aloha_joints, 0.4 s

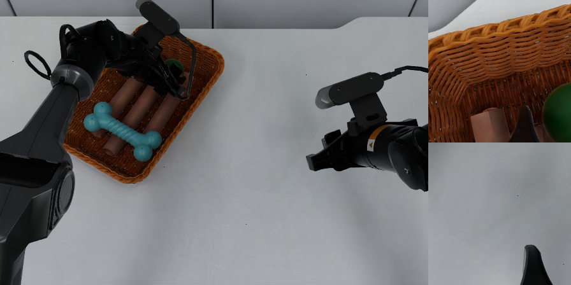R joints 21 95 -59 -7 25 5, 389 -152 164, 51 20 -84, 36 -93 0, 37. L joints -12 149 -128 -28 45 50, 581 116 64, 39 -40 -83, -71 -71 1, 54. Camera -7 38 931, 46 0 -89, -1 -100 0
[-0.208, 2.595, -2.235, -0.491, 0.792, 0.875, 0.54, 0.372, 1.662, -1.022, -0.122, 0.428, 0.085, 0.37]

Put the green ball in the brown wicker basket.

[-0.201, 2.534, -2.183, -0.489, 0.806, 0.876, 0.55, 0.372, 1.662, -1.022, -0.122, 0.428, 0.085, 0.38]
